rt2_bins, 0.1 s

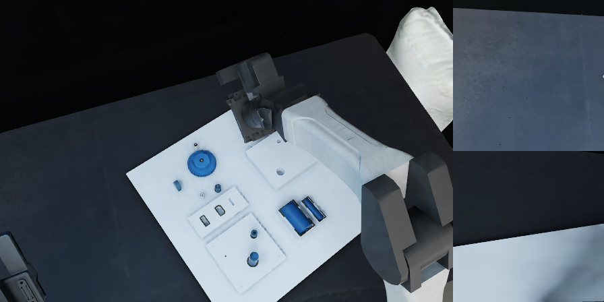R 515 -198 35, 55 5 -83, 10 -99 1, 18. L 330 251 208, 73 0 -69, 1 -100 1, 74. Camera 148 7 755, 42 -18 -89, -37 -93 1

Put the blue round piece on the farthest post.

0 128 128 132 128 128 128 255 128 128 128 128 128 128 1
